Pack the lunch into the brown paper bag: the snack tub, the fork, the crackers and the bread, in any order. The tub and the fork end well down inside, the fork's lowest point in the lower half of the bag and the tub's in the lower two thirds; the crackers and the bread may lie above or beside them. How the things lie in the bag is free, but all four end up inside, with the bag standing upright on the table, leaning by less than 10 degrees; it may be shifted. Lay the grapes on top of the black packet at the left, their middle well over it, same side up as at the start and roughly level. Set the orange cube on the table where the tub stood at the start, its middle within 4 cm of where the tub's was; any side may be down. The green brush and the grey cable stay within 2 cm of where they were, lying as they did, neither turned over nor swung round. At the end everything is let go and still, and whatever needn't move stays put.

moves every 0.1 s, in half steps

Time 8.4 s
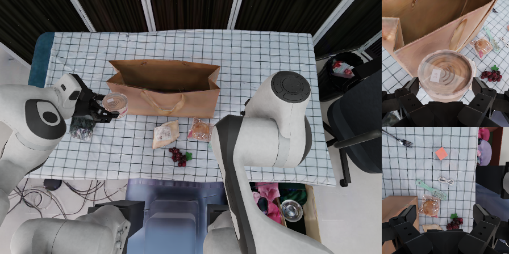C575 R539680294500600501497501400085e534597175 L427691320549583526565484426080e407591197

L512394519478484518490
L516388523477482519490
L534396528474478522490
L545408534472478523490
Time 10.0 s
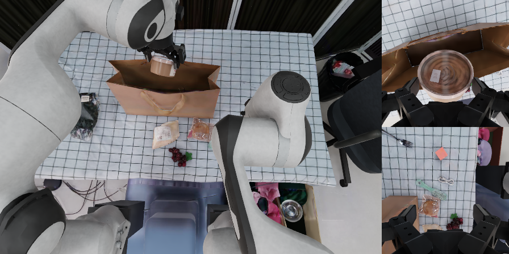C575 R539680294500600501497501400085e534597175 L473666345498600494596500471080e420594242

hold
hold
hold
hold
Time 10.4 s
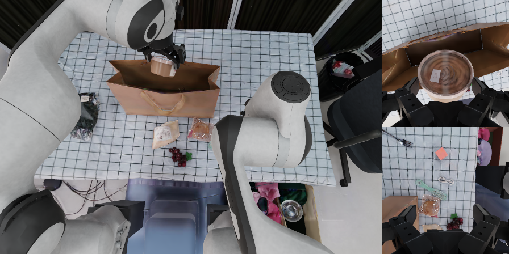C575 R539680294500600501497501400085e534597175 L473665345498600494596500471080e420594242

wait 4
L507524499
L511548498503502500490
L514582501506506497490
L511594506510508496490
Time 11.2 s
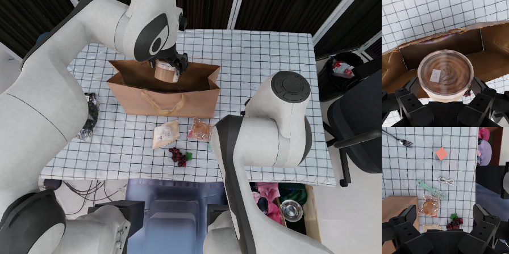C575 R539680294500600501497501400085e534597175 L475677344500600496595499468080e421594242

L507602510512508495490
L510602510512510495490
L510602510511510498490
L510602510511510498490
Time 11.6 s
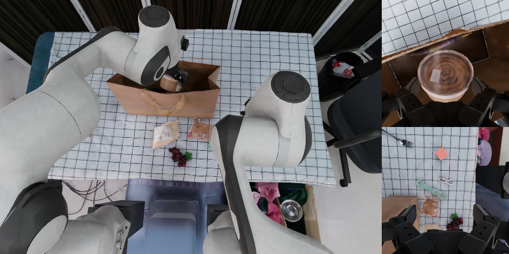C575 R539680294500600501497501400085e534597175 L477698346503600503592499461080e421595245

L510600510513510496490
L511602512513510496490
L510598510511508498490
L512594510510508496490
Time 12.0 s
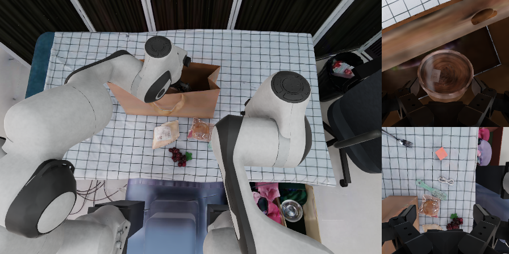C575 R539680294500600501497501400085e534597175 L479719348506599511589499455080e422599253

L507568507509506497490
L503548506506502500490
L503530503
L504528502
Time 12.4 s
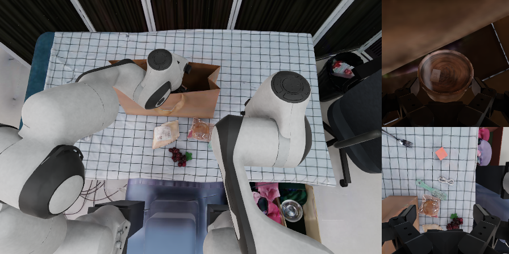C575 R539680294500600501497501400085e534597175 L480729348507599513588500453080e423602259

L503520503500500500514
L500506503500500500505
L500498500500500500505
hold
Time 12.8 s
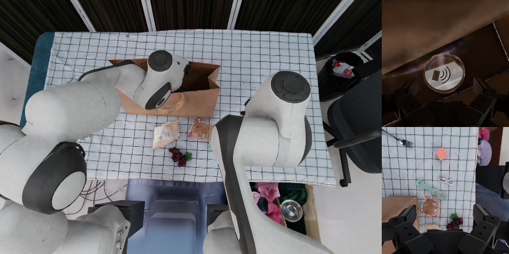C575 R539680294500600501497501400085e534597175 L480731349507599514589500453085e423603260

hold
hold
hold
hold
